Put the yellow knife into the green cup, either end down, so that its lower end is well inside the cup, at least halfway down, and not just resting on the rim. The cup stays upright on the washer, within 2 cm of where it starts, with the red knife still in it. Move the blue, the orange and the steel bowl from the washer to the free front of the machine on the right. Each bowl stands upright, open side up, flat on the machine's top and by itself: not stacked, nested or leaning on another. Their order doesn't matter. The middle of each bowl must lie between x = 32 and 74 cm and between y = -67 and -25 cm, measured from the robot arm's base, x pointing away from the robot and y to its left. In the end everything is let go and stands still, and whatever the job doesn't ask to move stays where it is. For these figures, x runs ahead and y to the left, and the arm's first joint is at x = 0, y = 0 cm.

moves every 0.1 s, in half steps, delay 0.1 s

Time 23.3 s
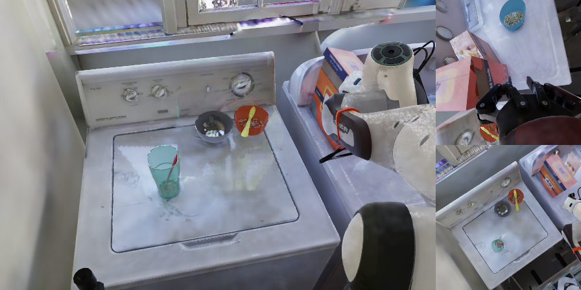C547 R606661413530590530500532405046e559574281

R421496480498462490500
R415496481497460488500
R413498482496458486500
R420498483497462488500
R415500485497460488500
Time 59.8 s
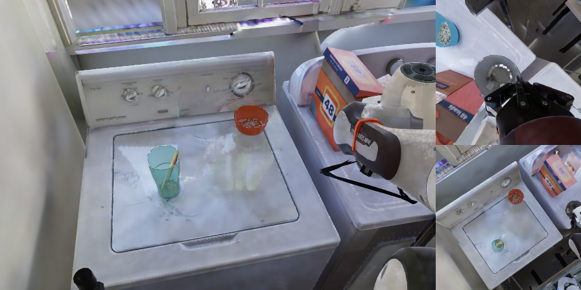C547 R601670386511599513437517424004e561571268

R596540569503522497496
R575532561503518497496
R578532562503514497496
R580532563505512496496
R590532565505512496496
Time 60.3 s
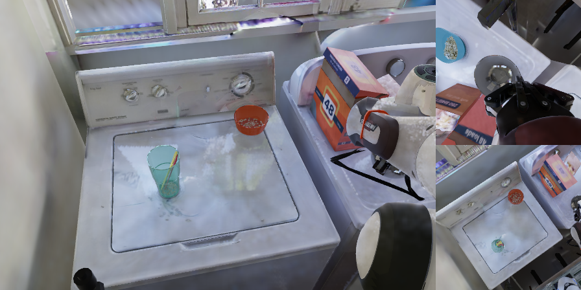C547 R615677393512599511428516432004e562575282

R580528557505508496496
R576528554505506496496
R569528552505502496496
R564526550
R554520544503500497496
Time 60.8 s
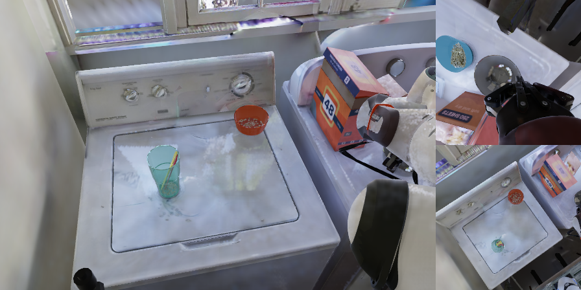C547 R625682398513599510425516436004e564579291

R543524538
R529524531
R522524525
R519522522505498496496
R519520522505498496496
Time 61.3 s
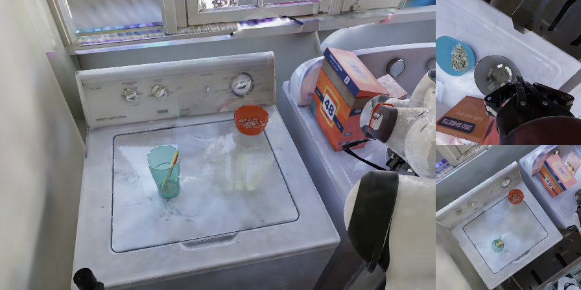C547 R629686401513599509424516437004e565582296

R518520521505498496496
R517520519505498496496
R515516520505498498496
R514510518505498498496
R514506518505498498496
